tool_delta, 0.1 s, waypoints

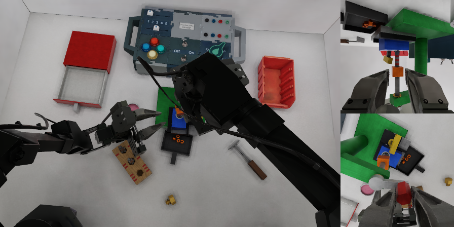R 49 548 175, -1 100 -1, 39 0 -92, 19. L -21 669 187, 87 33 38, -40 0 92, 27. Camera 774, 1 96 29, 100 -1 0

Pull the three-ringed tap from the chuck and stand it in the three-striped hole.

R545495504501503507481 L500500500500499500501
